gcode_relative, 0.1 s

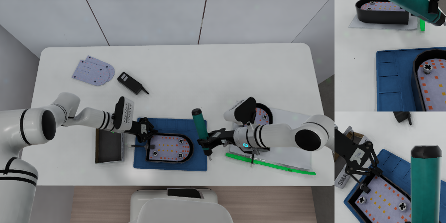R 280 -102 124, 9 59 -80, 60 -67 -43, 32. L 312 75 51, -3 -71 -71, -100 4 0, 3. Camera 157 -2 852, 28 4 -96, 2 -100 -3

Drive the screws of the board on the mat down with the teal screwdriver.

T1 G91 G1 X-0.2 Y6.0 Z4.2 A2.4 B-3.2 C1.7 S0.0
T2 G91 G1 X0.0 Y0.0 Z0.0 A0.0 B0.0 C0.0 S0.0
